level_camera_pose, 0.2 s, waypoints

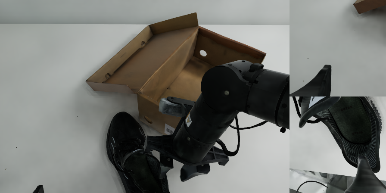R 63 447 165, -24 95 -18, 97 23 -7, 37. L -234 458 135, 18 41 90, 98 -5 -17, 100. Camera 581, 2 79 61, 100 -2 0
R516612291476595482597523493037 L441614284518541590598495483100

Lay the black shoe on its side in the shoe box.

R513612290476594477597523492036
